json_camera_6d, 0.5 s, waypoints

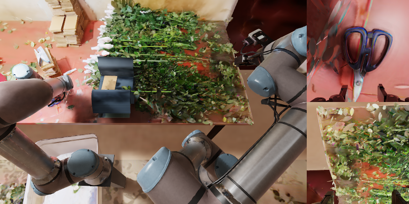R 389 -155 743, 3 -3 100, -100 -3 3, 88. L -656 -77 1121, -19 20 96, -82 50 -27, 48. Camera 1795, 0 -47 -88
{"right": {"position": [0.389, -0.155, 0.743], "rotation": [-0.034, 0.999, 0.028, -0.999, -0.035, 0.033], "gripper": 0.088}, "left": {"position": [-0.656, -0.077, 1.121], "rotation": [0.535, 0.842, -0.067, -0.823, 0.501, -0.268], "gripper": 0.048}}

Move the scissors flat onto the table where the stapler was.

{"right": {"position": [0.389, -0.155, 0.743], "rotation": [-0.034, 0.999, 0.028, -0.999, -0.035, 0.033], "gripper": 0.088}, "left": {"position": [-0.657, -0.062, 1.165], "rotation": [0.528, 0.845, -0.084, -0.829, 0.492, -0.264], "gripper": 0.048}}
